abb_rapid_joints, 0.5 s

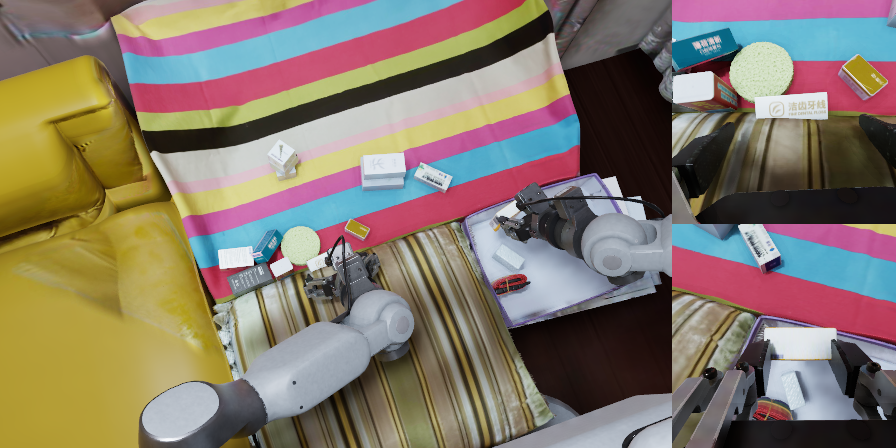R joints 2 29 -73 117 101 -17 44, 441 -167 91, 48 14 -86, 28 -96 0, 45. L joints -4 -44 80 -110 -113 -7 -64, 457 184 54, 51 10 -86, 12 -99 -5, 100. Camera 196 259 1363, 25 -8 -97, -32 -95 0
T_ROB_R: MoveAbsJ [2.1,28.7,-72.9,116.8,101.1,-16.7,44.2], vmax, fine, tool0;
T_ROB_R: g_MoveTo 45.0;
T_ROB_L: MoveAbsJ [-3.7,-44.1,79.6,-109.8,-113.2,-6.6,-64.2], vmax, fine, tool0;
T_ROB_L: g_MoveTo 99.8;

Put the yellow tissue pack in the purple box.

T_ROB_R: MoveAbsJ [-9.7,35.7,-74.0,101.6,91.9,-9.0,36.4], vmax, fine, tool0;
T_ROB_R: g_MoveTo 39.5;
T_ROB_L: MoveAbsJ [-4.2,-45.1,77.1,-99.4,-122.9,3.8,-54.0], vmax, fine, tool0;
T_ROB_L: g_MoveTo 93.6;
